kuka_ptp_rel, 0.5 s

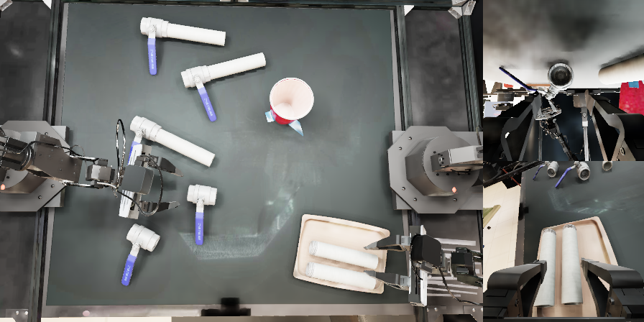R joints 92 1 59 113 -62 -17, -204 -293 74, 2 82 -57, 94 -21 -27, 44. L joints -11 0 69 -5 -37 4, -53 120 57, -11 -85 -51, 99 -13 0, 55. Camera -116 6 863, 15 -3 -99, 0 -100 4

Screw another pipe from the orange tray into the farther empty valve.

R: PTP_REL {A1 -0.09, A2 -0.21, A3 0.07, A4 0.13, A5 0.15, A6 -0.25}
R: GRIP(43.2)
L: PTP_REL {A1 0.11, A2 0.04, A3 0.03, A4 0.13, A5 -0.08, A6 -0.06}
L: GRIP(55.1)
